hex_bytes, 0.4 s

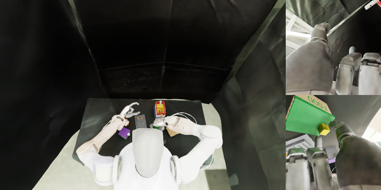R 97 1284 479, -20 96 -18, 71 1 -70, 31, tips -47 -77 199, -43 -115 198, -22 -78 97, -3 -80 91, 16 -85 80. L -47 1143 616, 99 8 13, -13 -1 99, 68, tips -54 59 198, -51 139 199, -25 78 97, -3 80 93, 15 86 83. Camera 1352, -1 83 56, 100 1 0

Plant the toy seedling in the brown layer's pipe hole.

7987F767E800800800A66800800800800800800800800800800800800800800800800800800800800800470800800800800800800800800800800800800800800800
